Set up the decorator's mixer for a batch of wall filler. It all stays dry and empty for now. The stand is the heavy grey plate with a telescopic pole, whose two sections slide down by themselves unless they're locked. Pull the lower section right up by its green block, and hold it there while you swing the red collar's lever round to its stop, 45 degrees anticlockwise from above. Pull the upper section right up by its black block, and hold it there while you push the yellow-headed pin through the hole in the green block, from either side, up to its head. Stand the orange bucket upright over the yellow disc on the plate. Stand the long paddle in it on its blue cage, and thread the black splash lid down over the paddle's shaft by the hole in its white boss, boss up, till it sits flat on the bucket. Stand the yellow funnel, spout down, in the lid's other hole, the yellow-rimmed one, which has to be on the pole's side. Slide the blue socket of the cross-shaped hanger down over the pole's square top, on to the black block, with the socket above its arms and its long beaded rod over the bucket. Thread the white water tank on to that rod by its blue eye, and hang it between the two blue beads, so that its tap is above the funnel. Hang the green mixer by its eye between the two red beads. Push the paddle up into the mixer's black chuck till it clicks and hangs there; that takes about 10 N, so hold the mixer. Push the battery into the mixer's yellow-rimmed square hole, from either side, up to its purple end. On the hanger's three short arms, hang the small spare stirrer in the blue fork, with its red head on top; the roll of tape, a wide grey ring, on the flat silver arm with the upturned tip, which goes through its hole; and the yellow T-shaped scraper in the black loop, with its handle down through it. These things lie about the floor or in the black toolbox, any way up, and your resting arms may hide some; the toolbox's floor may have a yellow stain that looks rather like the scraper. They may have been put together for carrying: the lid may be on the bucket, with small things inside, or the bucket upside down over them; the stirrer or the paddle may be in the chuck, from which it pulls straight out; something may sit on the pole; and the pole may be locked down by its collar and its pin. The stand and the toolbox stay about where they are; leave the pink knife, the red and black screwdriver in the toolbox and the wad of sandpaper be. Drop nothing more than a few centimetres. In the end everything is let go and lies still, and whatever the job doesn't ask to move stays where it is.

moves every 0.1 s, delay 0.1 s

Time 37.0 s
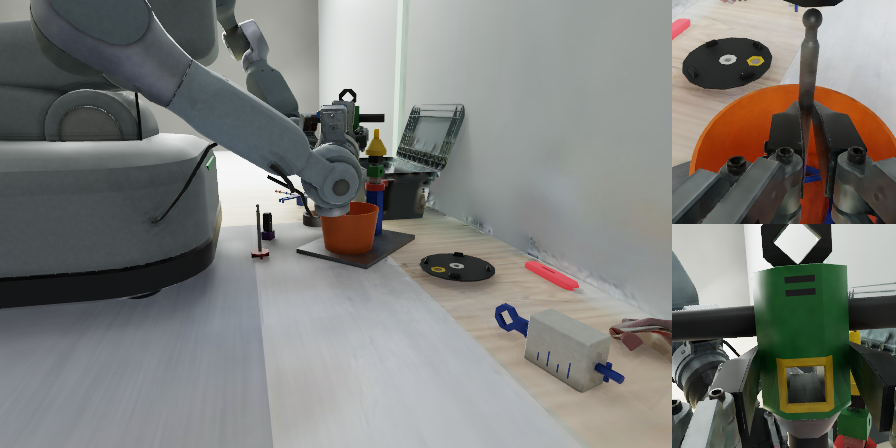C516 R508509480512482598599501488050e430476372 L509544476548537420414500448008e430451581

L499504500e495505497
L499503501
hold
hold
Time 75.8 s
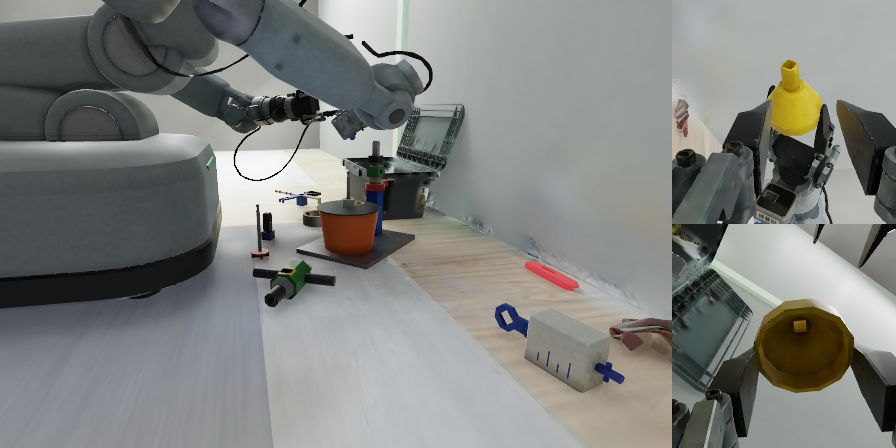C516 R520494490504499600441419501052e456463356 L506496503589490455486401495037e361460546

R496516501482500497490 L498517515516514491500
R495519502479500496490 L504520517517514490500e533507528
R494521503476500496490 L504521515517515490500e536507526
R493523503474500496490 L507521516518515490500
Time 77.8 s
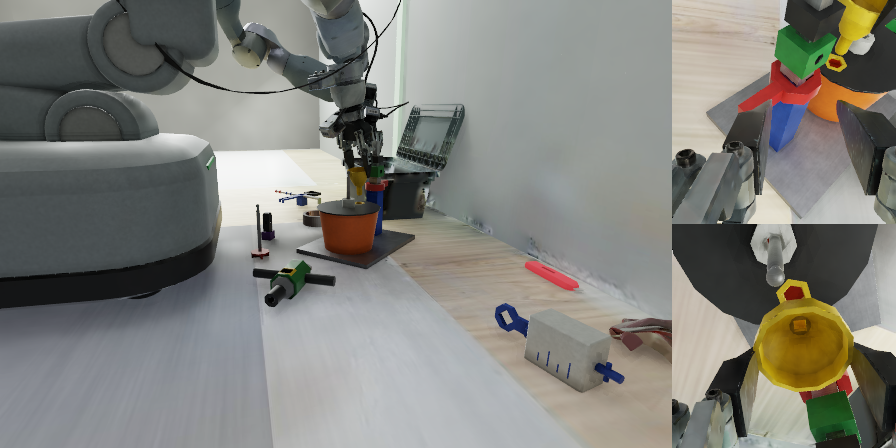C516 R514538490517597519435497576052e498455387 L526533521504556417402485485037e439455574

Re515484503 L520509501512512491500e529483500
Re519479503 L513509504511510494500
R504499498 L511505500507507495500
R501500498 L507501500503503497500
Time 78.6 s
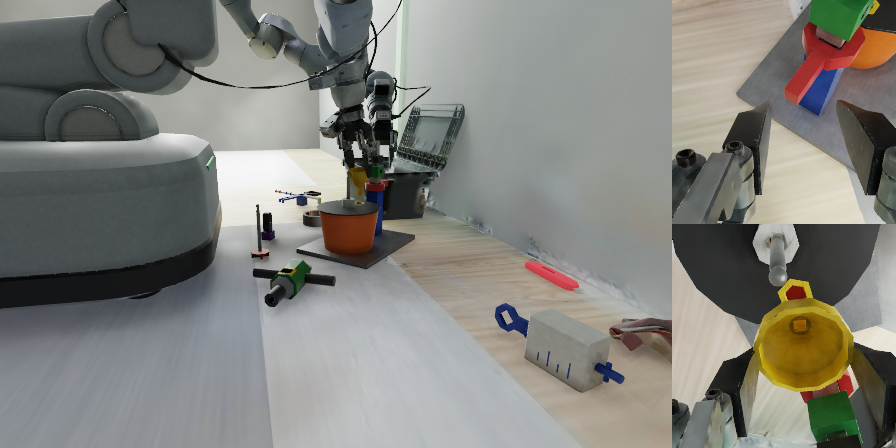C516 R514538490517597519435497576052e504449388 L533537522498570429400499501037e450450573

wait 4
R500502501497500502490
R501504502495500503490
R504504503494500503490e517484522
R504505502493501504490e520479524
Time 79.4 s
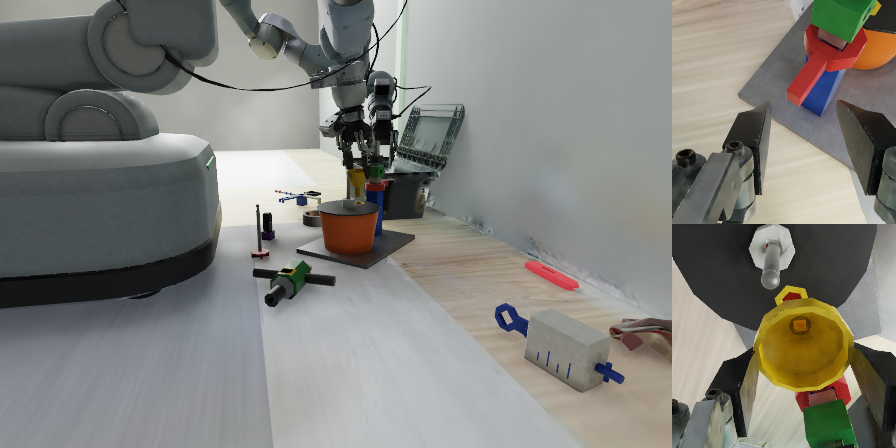C516 R513540490513598515435498576052e505448391 L533537522499570429400499501037e450450573

R507503501495500502490
R506504499
R502506498498500500490e510486508
R500506500e512483510
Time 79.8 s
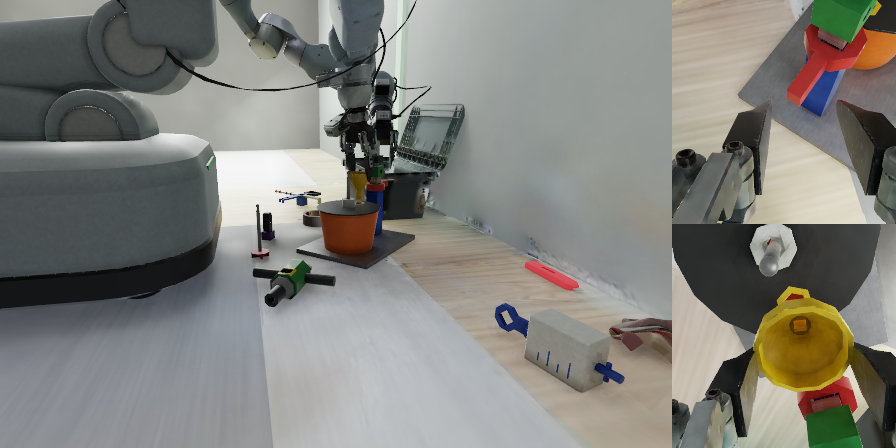C516 R514541491510599510435499576052e510443397 L533537522499570429400499501037e450450573

R503505500
R502506498
R501506499
R500507500e505492506
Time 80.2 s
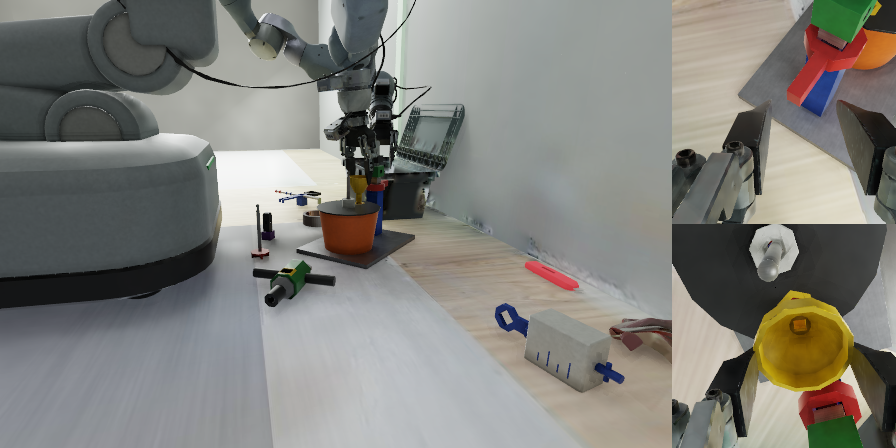C516 R515543491510599509435500576052e513439400 L533537522499570429400499501037e450450573

R500507500e506490507
R502506499
R501506499
R501506500
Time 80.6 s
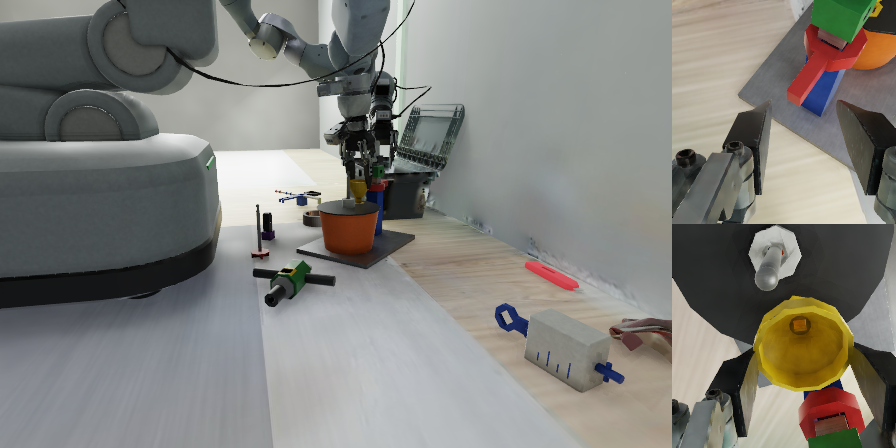C516 R514546491510599509435500576052e514437401 L533537522499570429400499501037e450450573

R500507500e503496505
R500507500e503495506
R501506500
R501506500
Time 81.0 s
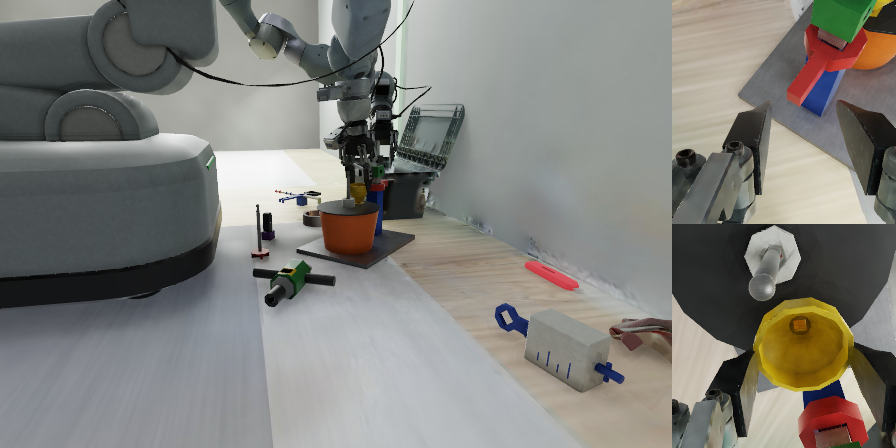C516 R514548491510599509435500576052e515437403 L533537522499570429400499501037e450450573

R501504500
hold
hold
hold
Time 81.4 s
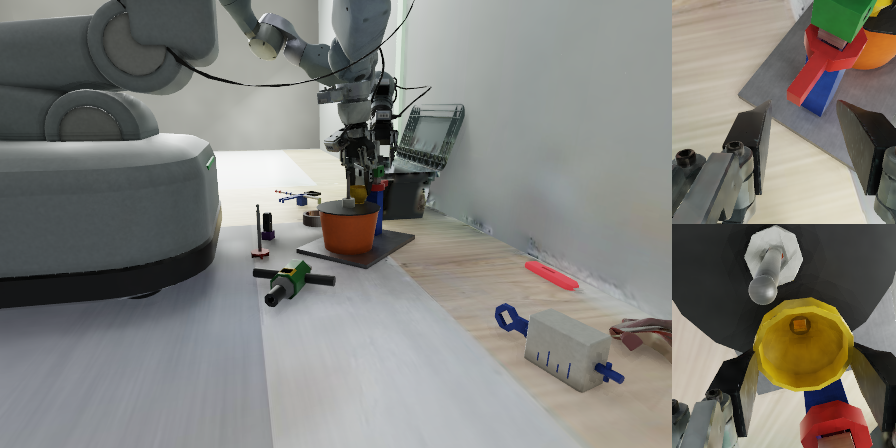C516 R515549491510599509435500576052e515437403 L533537522499570429400499501037e450450573

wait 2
R500500500500500501516
R500500500500500501516
R500500500500501500514
R499499500500501500505
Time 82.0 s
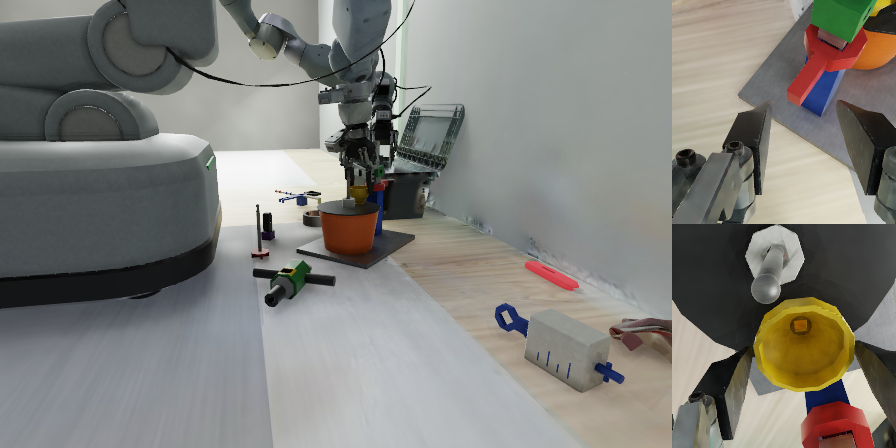C516 R515550491510599508435500576064e514437403 L533537522499570429400499501037e450450573

hold
hold
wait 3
R499489500
R498479499
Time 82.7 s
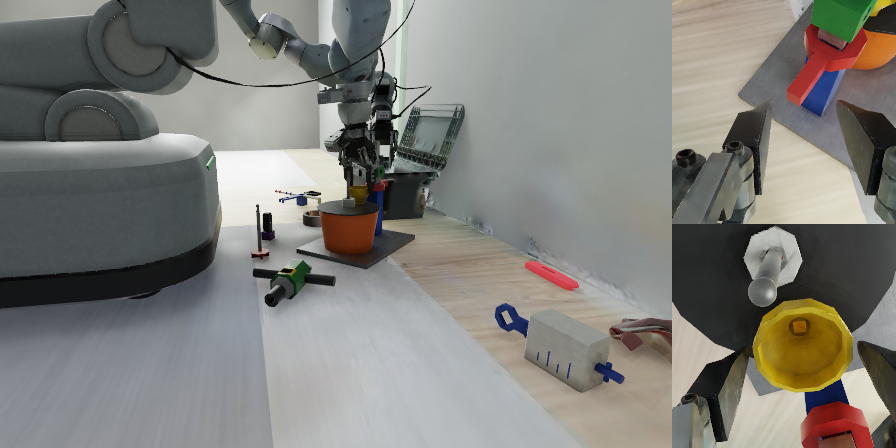C516 R514549490510599508435500576066e515437403 L533537522499570429400499501037e450450573

R499467500
R499461499
R502465504505496496500
R506472508509493492500
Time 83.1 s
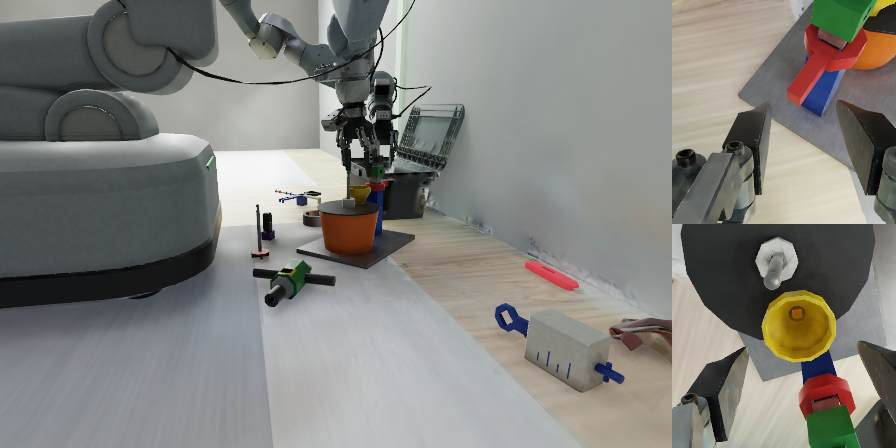C516 R513537490511599509435500576066e516432399 L533537522499570429400499501037e450450573

R507478511512490490500e502485480
R509479515514487488500e501485478
R510485513513488489500
R509491513511490491500
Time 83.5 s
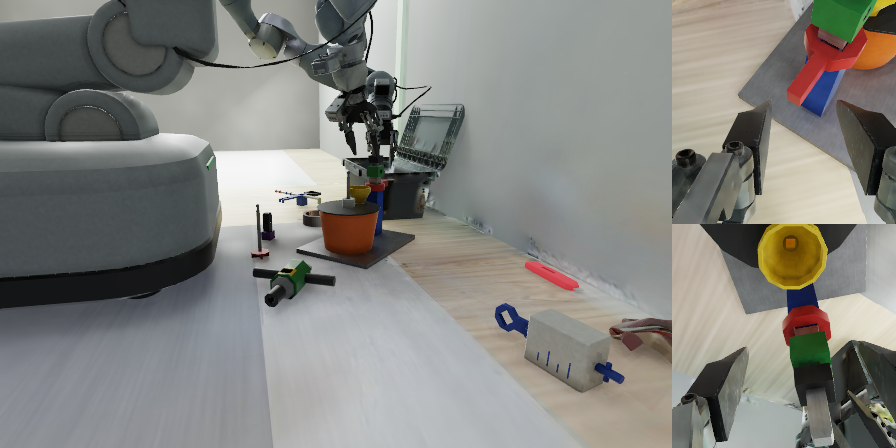C516 R518527496524593529424499565066e517427391 L533537522499570429400499501037e450450573

R507497510508493493500
R505500507506495495500
R501502502503497497500
R499502498
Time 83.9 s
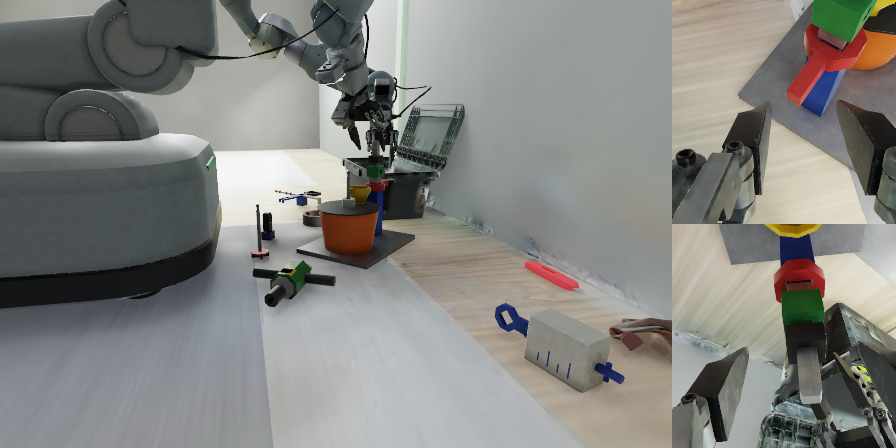C516 R522525500529586542418499558066e516426387 L533537522499570429400499501037e450450573

R498501499
hold
hold
R502509503 L499506494500500500494
R503517506 L499511489500500500494
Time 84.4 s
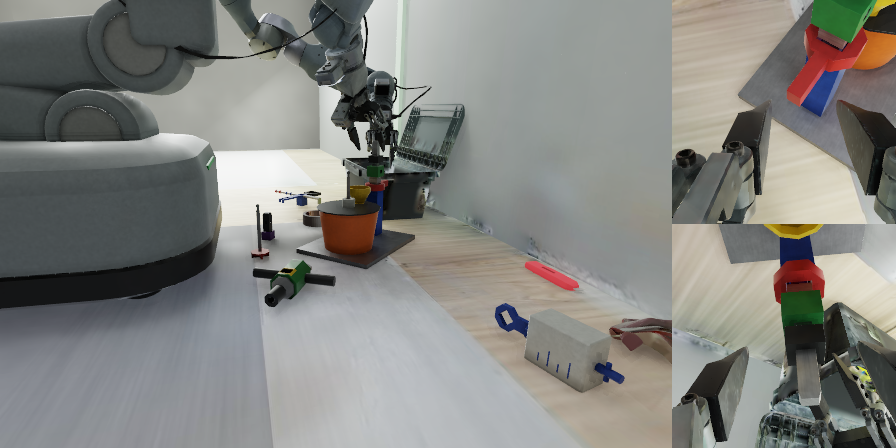C516 R521525500529586543418499557066e516427387 L534537521499570429400499501037e451451573

R504525509 L497516484500501500493
R506529510 L497519484
R506526509499500501484 L497518485500500501495
R506522507499500501484 L497517486e506501495
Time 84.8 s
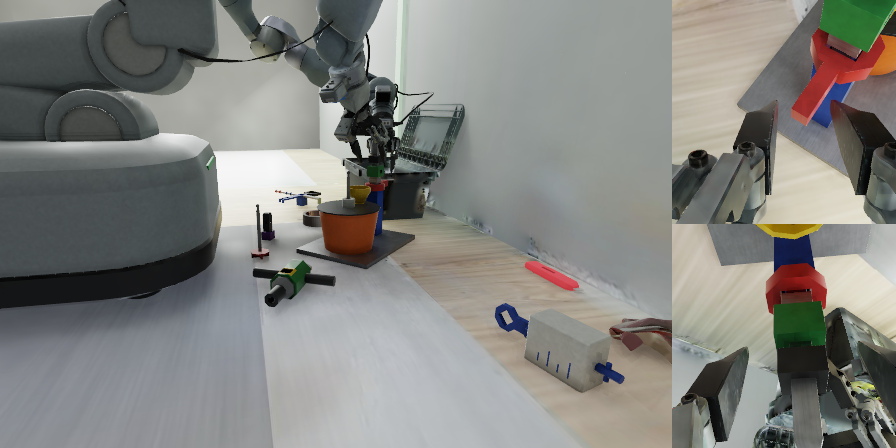C516 R523534505529586543418499557064e516431392 L534543515499570429400500501030e452453570

R506515505500500500488 L497510492e504498499
R504512503 L498504499
R502507501499500500460
R500503500499500500460
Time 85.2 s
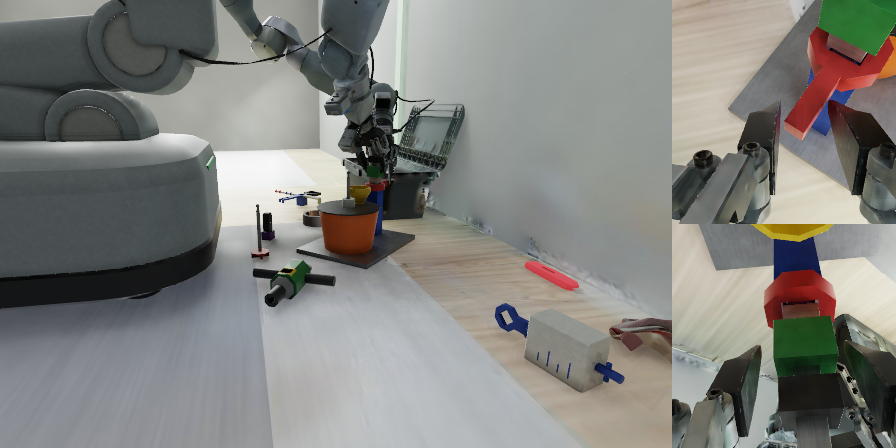C516 R525540507529586543418499557046e515433395 L533546513499570429400499501027e453453569

R500501499500500500460e498504498
R500501499500500500468
R500501500500500500468
R500501500500500500468
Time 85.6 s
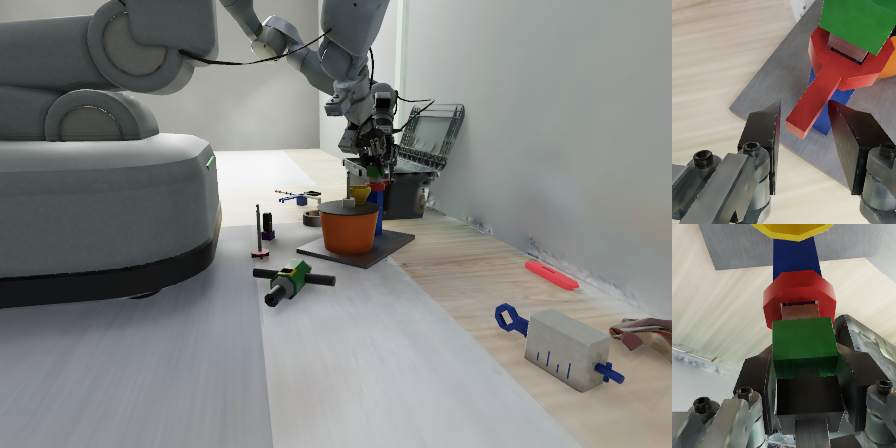C516 R525540507529586543418499557032e515434395 L533546513499570429400499501027e453453569

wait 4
R500492499
R500483499
R500476500
R500474500
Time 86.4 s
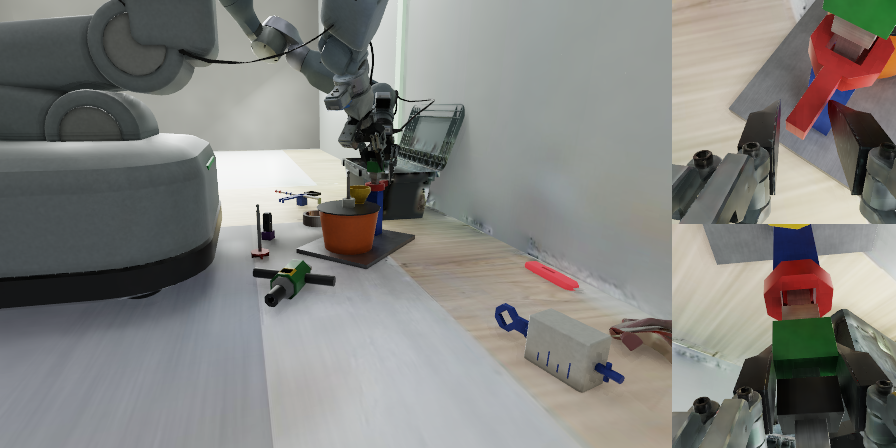C516 R525536507529586543418499557032e515432394 L533546513499570429400499501027e453453569

R500474500
R500474500
R500480500
R500486500
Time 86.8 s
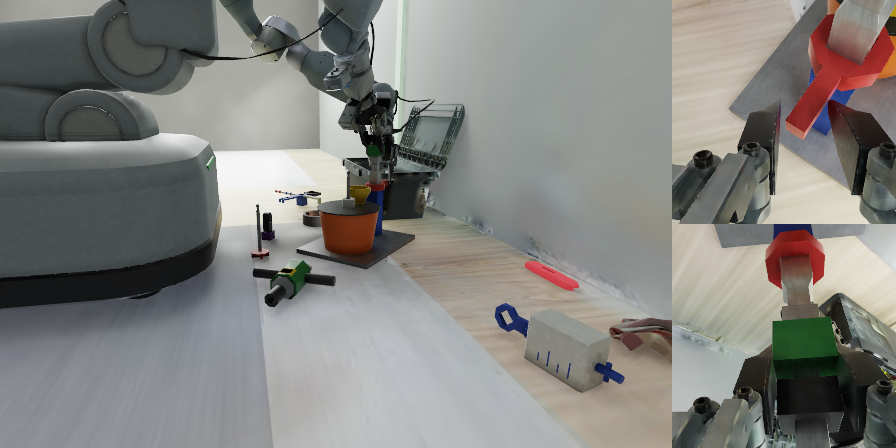C516 R525526507529586542418499557032e517428392 L533546513499570429400499501027e453453569

R500490500
R500490500
R500493500
R500497500
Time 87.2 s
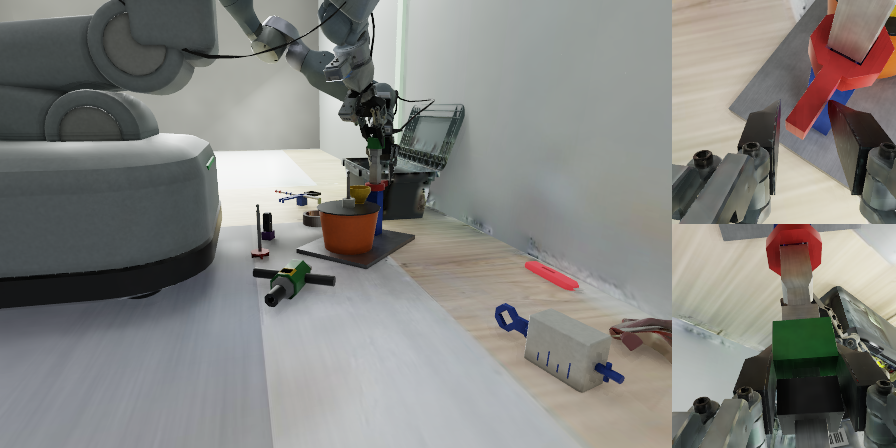C516 R525522507529586542418499557032e517426392 L533546513499570429400499501027e453453569

hold
hold
L497500501
L495500502
L493501502
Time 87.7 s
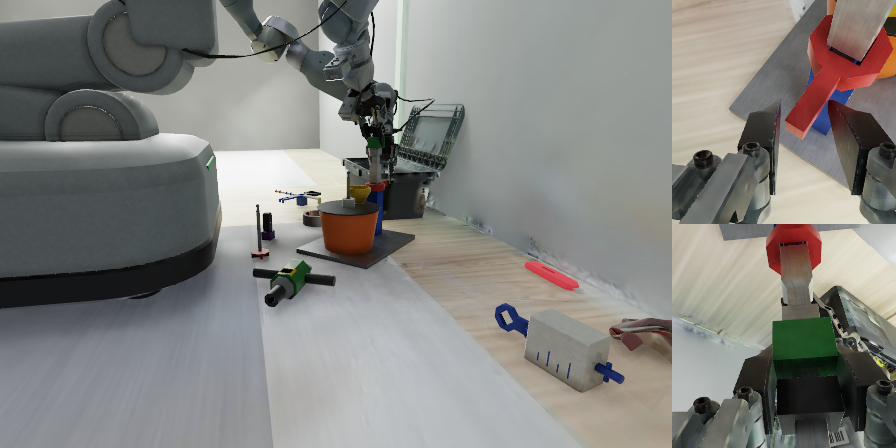C516 R525522507529586542418499557032e517426391 L533546513499570429400499501027e453453569

L493501502
L493501502
L493501501
L493501500
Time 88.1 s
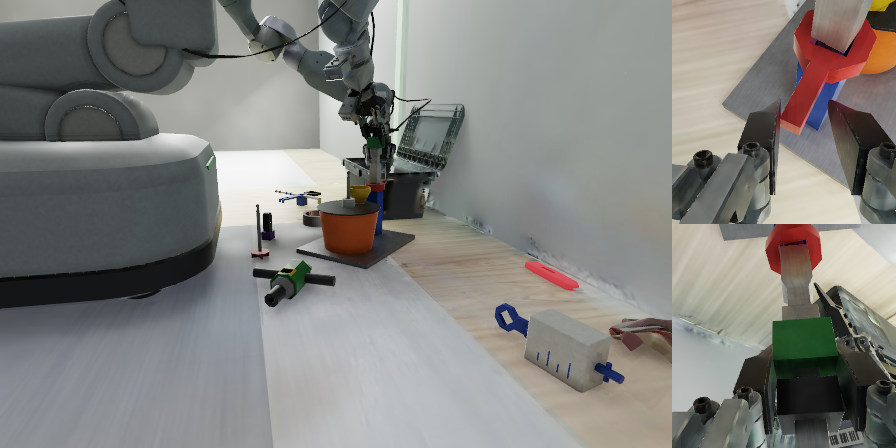C516 R525522507529586542418499557032e517426391 L531546514499570429400500501027e451452571

L493501500e496495507
L493501500e497495507
L492502502
L493500501
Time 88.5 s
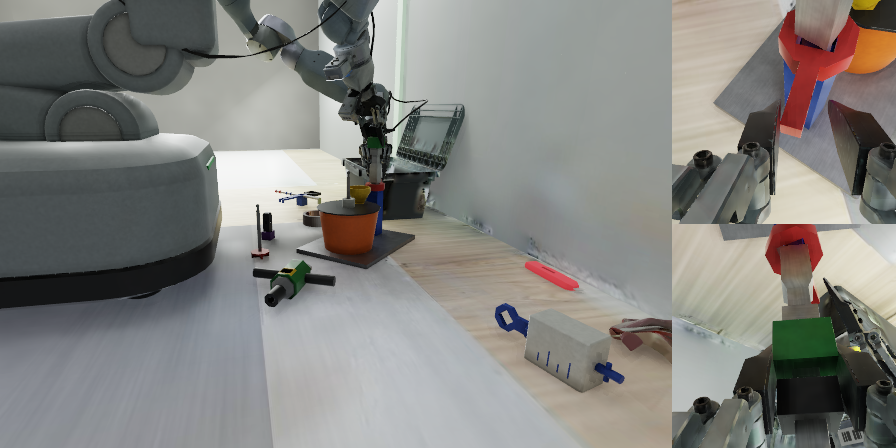C516 R525522507529586542418499557032e517426391 L528546515499570429400499501027e449451573

L492501500
L492501499
L492501498
L492501498
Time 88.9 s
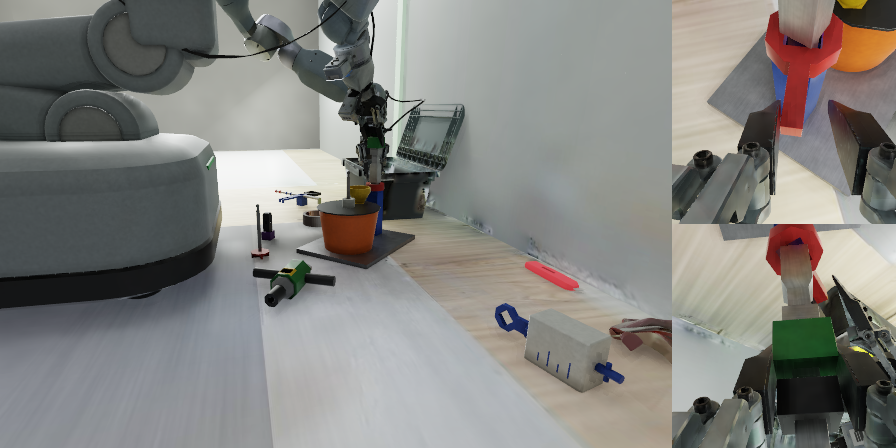C516 R525522507529586542418499557032e517426391 L526546515499570429400500501027e447451575

L492502498
L492502499
L493501499
L493501498
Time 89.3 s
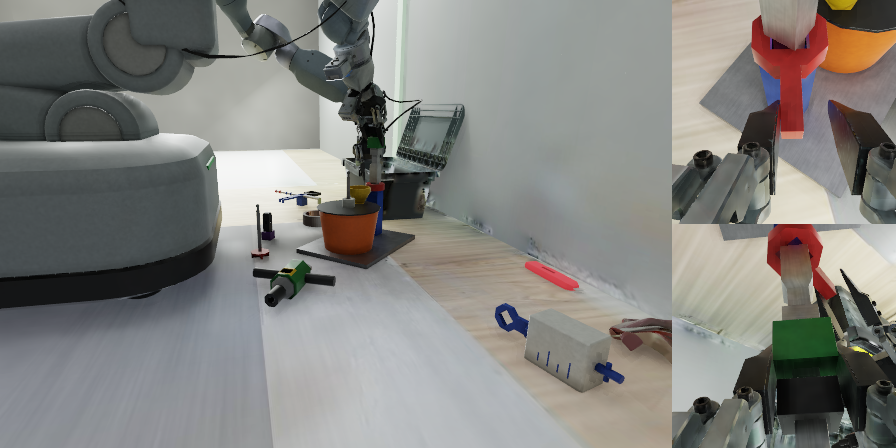C516 R525522507529586542418499557032e517426391 L524546515499570429400500501027e445451576

L493501498
L492501497
L494501498
L496502498
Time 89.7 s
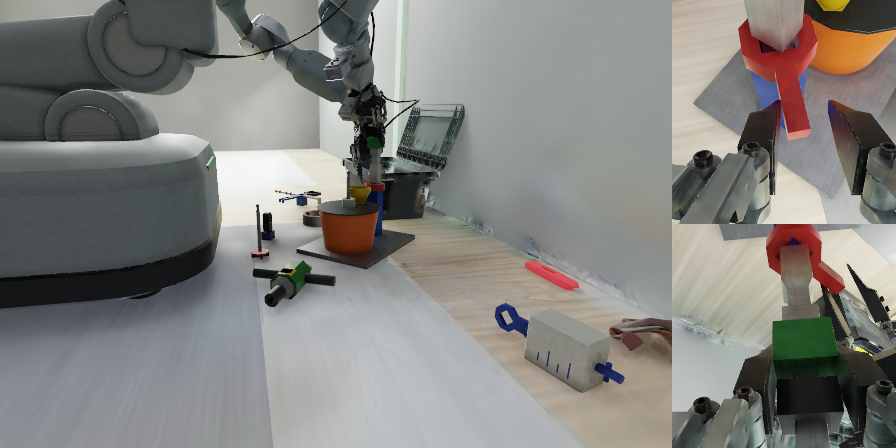C516 R525522507529586542418499557032e517426391 L522546515499570429400500501027e443450577

L496502498
L496501498
L496501498
L496502498
L496502498
L496502498
L496501498
L496501498
R500499500500500500523 L496493507
R500499500500500500523 L496484516
R500499500500500500520 L496478524504504499500
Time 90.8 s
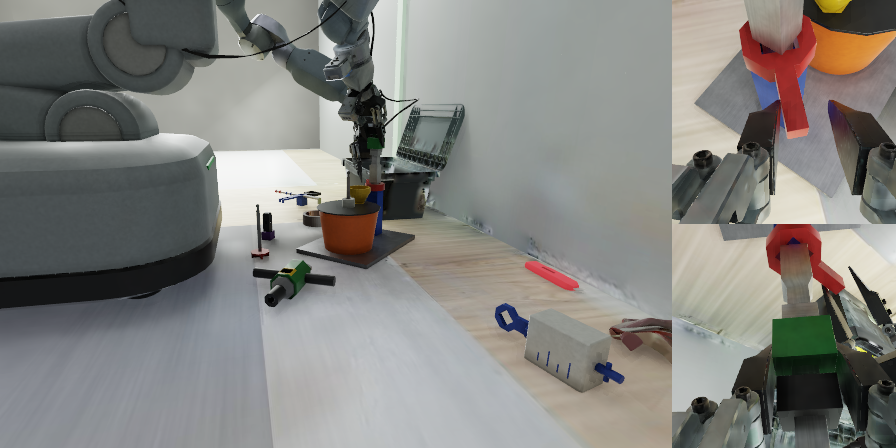C516 R525522507529586543418499557040e517426391 L522544516499570429400499501028e442449578

R501499499500500500507 L498478527508508496500
R497489494 L500479524512513493500
R493478490e502485490 L496483523515516491500
R491465488e503479485 L494487521514519490506
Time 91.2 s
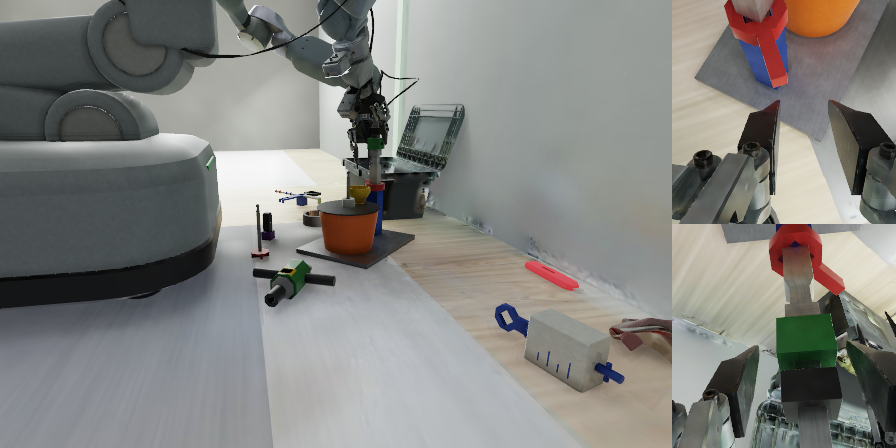C516 R524519505529586542418499558054e517424389 L519537527494580440401504515027e441443584

R491459486 L493490521514520489506
R494459490500499499506 L493496520512519490509
R498460495501499499506 L494498516510518491506
R500476499 L493504517510519491508
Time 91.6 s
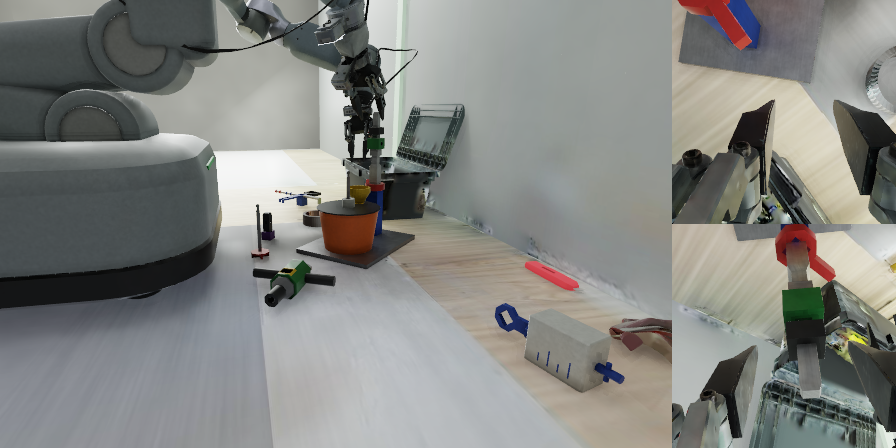C516 R521505500529586542418499557057e518417384 L516535537492591458411512543035e439437588

R501491500 L492508518509521490505
Re503491504 L491513518509523491508
Re504489504 L491516517508524492505e497494504
L490519513507524493506
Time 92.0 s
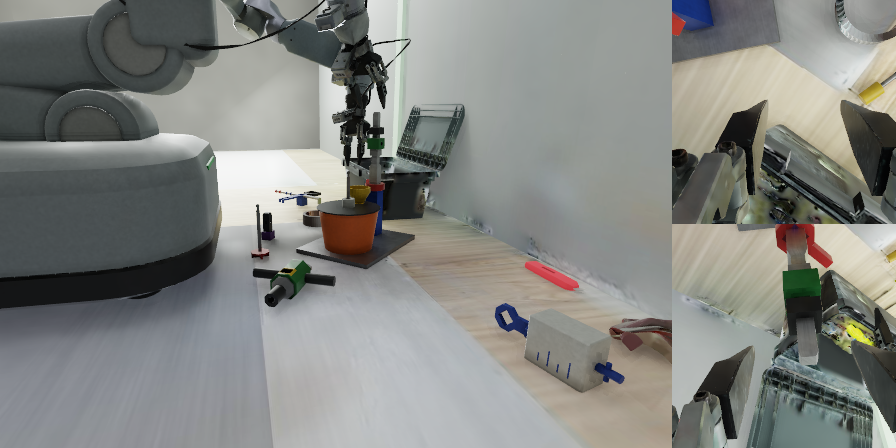C516 R521500500529586543418499557059e518413382 L513540545494596474431515571043e437434590

R499502500 L491521515507524494500
R498502500 L491523512506525496500
L490526511506525498500
Re502493504 L491528510506525499500e534472500
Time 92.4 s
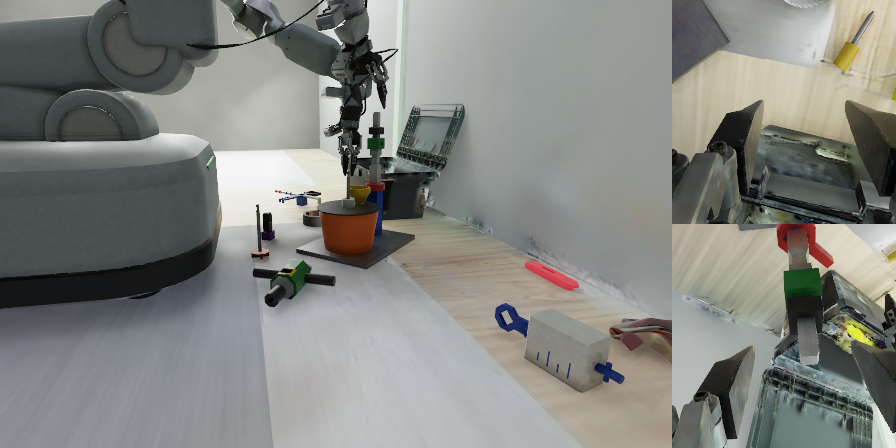C516 R521500500529586543418500557059e519411383 L509549551495599486463511592047e438433590

Re503492504 L492527515507526500500
L494525517507523502500
L494523513506520504500e539485486
L498517511505515503500
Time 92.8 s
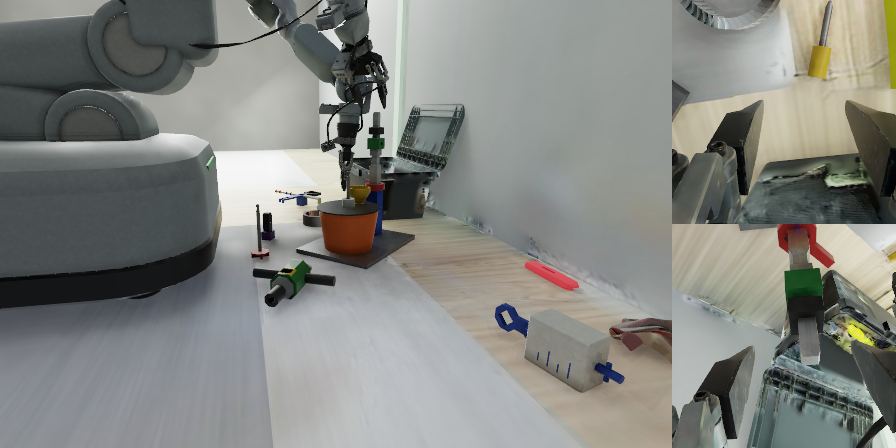C516 R522500500529586543418500557059e519409384 L506560555491600496497504600047e451426588

L499512510504510502500
L499506506502505501500
L501501502e506495498
L502499501e504495499
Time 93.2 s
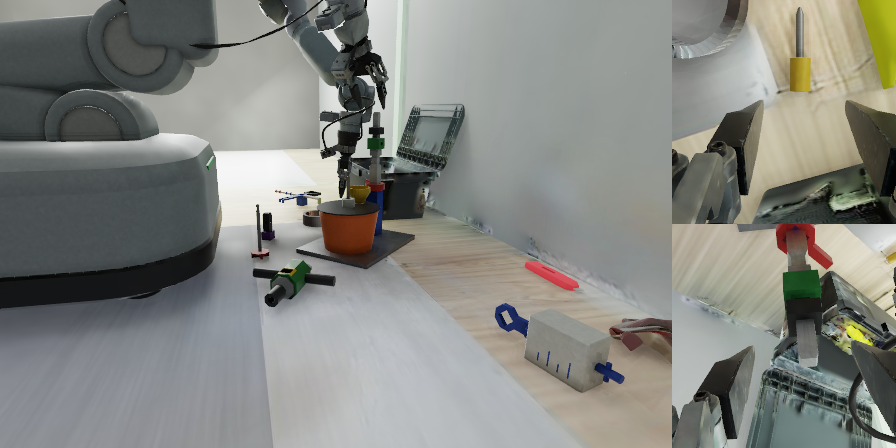C516 R521500500529586543418499557059e519409384 L504565558488599502510499599047e458424584

L503499500
L502499499
L503499498
L503499498
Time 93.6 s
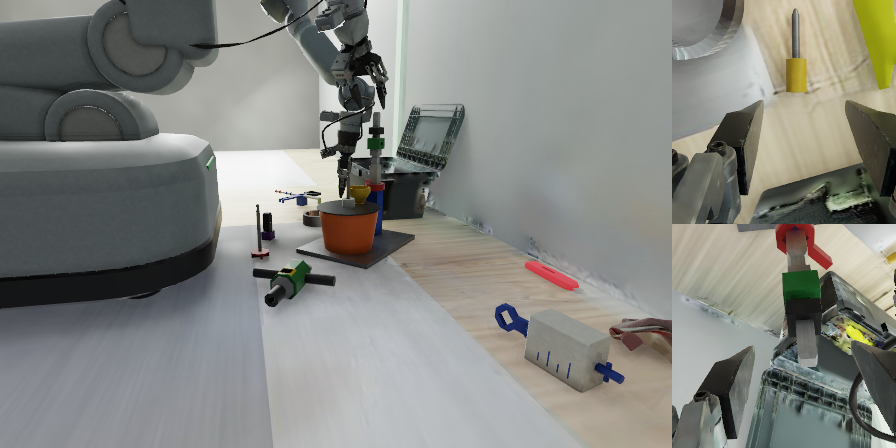C516 R521500500529586543418499557059e519410384 L505564558488599502511499599047e459423584

L503500499
L502500499
L502499499
L502499499
L502499499
L502499499
L502499500
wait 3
R502508504 L498513499
R503516508500499500500 L495526499
R505524510499498500500 L491533500500499500494
R506527511 L492532502500499500494e515511485
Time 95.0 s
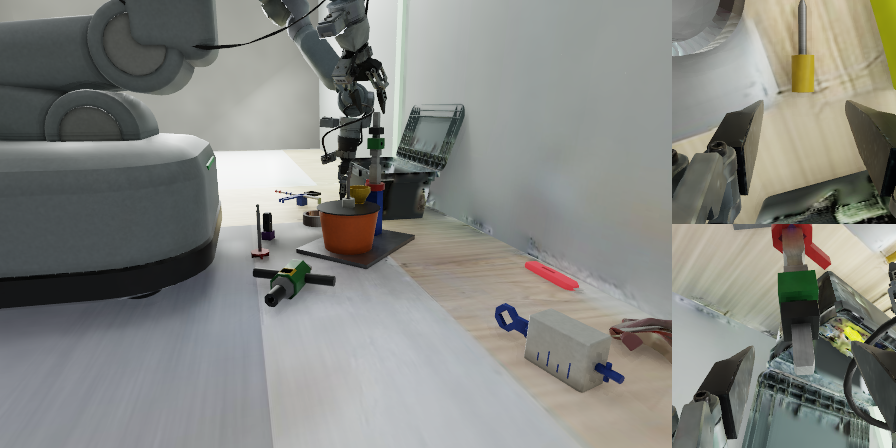C516 R522504502528586543417499556059e520411386 L505570557490599501510500599046e461426582

R507525510499499500489 L494524503500500501495e517505485
R506521508500500500489 L496516506
R506515505500500500491 L501508505501500500460
R504512503 L499504501500500500460
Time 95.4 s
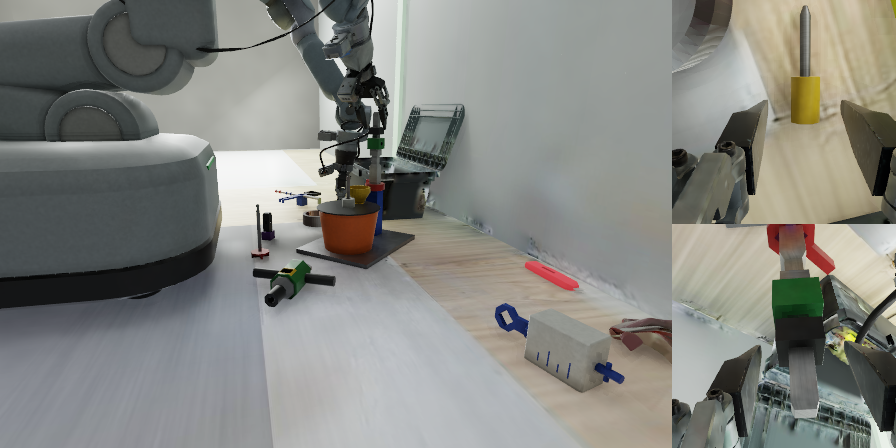C516 R524513506528586544416499555050e520415391 L503579558489599501510500599036e465429577

R503506501499500500460 L498502500500500500471e508495496
R501503500499501500460 L498501500500500500486e508495496
R501501499500500500462 L498501501501501500486
R500501500500500500473 L498501501500500500486
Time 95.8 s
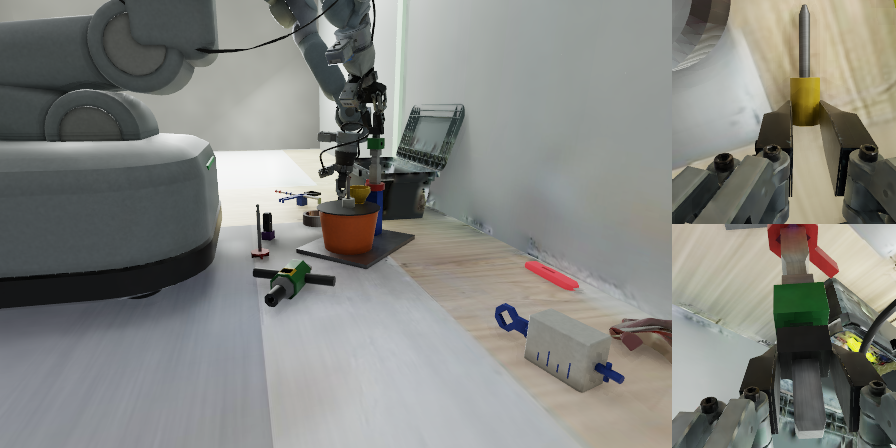C516 R525515507528586543416499555028e520416393 L503579558490599501510500600015e467428576

R500501500500500500473
R500501500500500500473
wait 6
R500491500 L499488500
R500482500 L499474500500499501490
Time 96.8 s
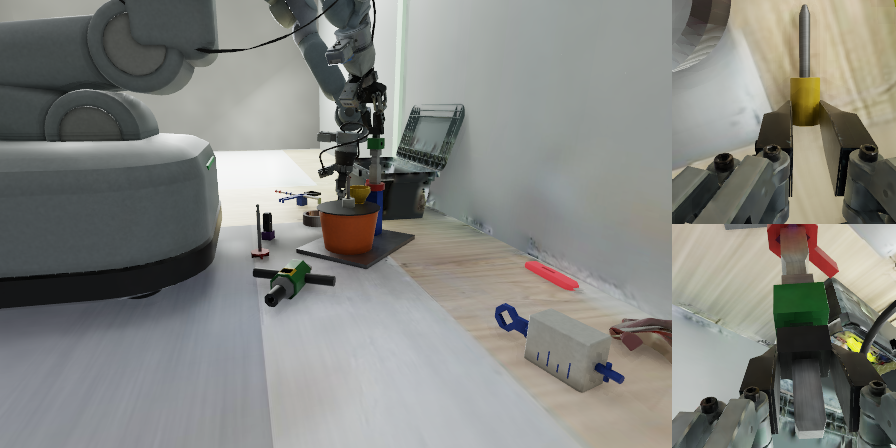C516 R525515507527586543416499555028e520416392 L503579558490599501510500600015e466427577

R500474500 L502467496500492501490
R500473500 L503467491499486500490e497475511
R500472500 L503471486498481500490e496478510
R500473500 L502475489498477500490
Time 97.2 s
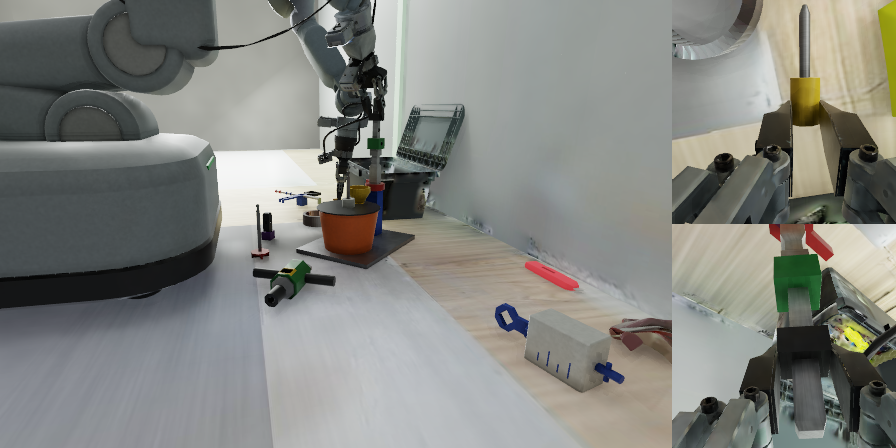C516 R525505507527586543416499555028e521412391 L502567556488599499494501600015e464420582

R500479500 L501478487498475500490
R500484500 L503477486498475500490
R500488500e502486501 L504477483497475500490
R500489500e502485502 L503478484497474500490
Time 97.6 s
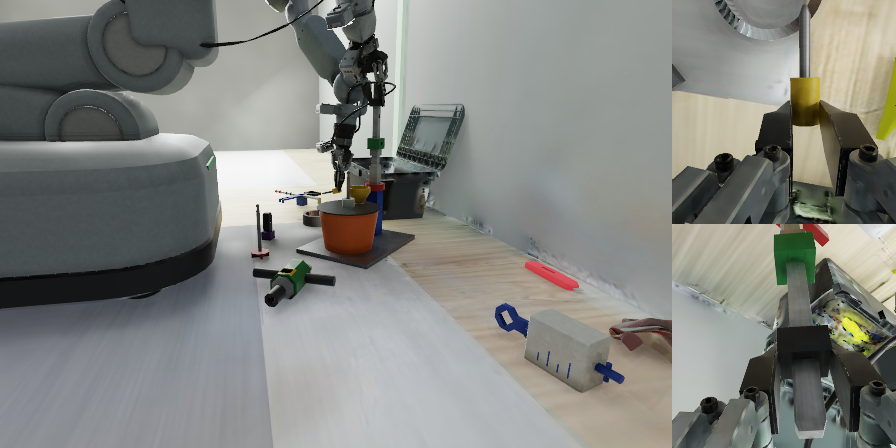C516 R525498507527586543416499555028e521408390 L502558551489599492457502590015e459415586

R500494500 L502478484498474500490
R500496500 L501478483498475500490
R500496500 L501478482497475500490
R500496500 L501479482497474500490
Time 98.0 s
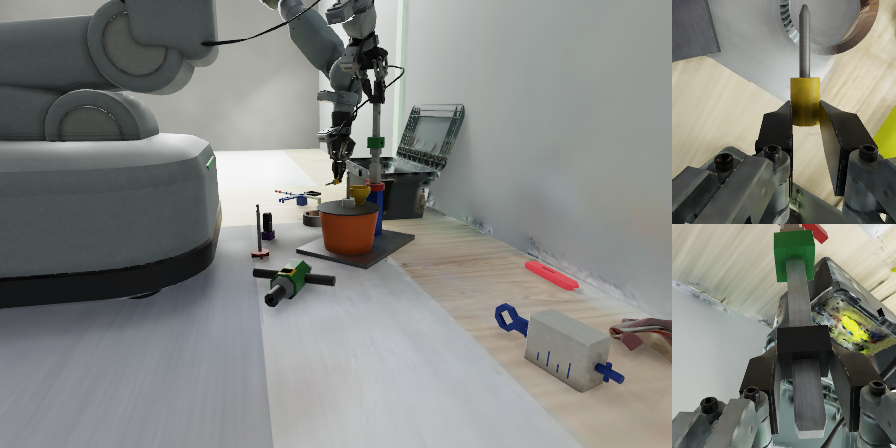C516 R525497507527586543417499555028e522404391 L502550546492599486426504567015e453413590

R500496500e501490502 L502479482498474500490
R500496500e501489503 L501479481498475500490e478504508
R500496500 L501479480497475500490e477506508
R500496501 L500481478496475500490
